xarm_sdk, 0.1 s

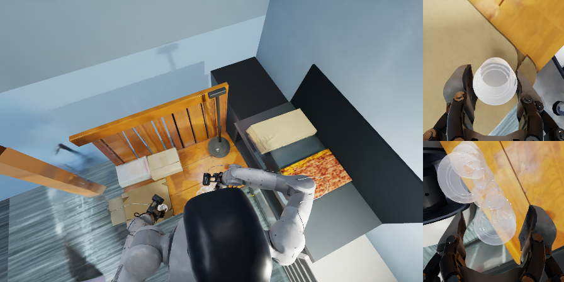R 314 -15 187, 6 41 -91, 99 -15 0, 75. L 193 340 67, 49 -28 -83, -50 -87 0, 51. Camera 57 11 1359, 42 -1 -91, -4 -100 -1
right.set_servo_cartesian([313.7, -15.3, 187.1, -179.8, -24.7, 81.5])
right.set_gripper_position(506)
left.set_servo_cartesian([193.5, 340.1, 66.9, -179.9, -34.3, -30.0])
left.set_gripper_position(341)

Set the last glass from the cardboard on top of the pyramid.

right.set_servo_cartesian([314.3, -16.8, 203.6, -180.1, -25.0, 81.6])
right.set_gripper_position(513)
left.set_servo_cartesian([195.2, 339.2, 84.0, -179.6, -34.8, -30.2])
left.set_gripper_position(70)
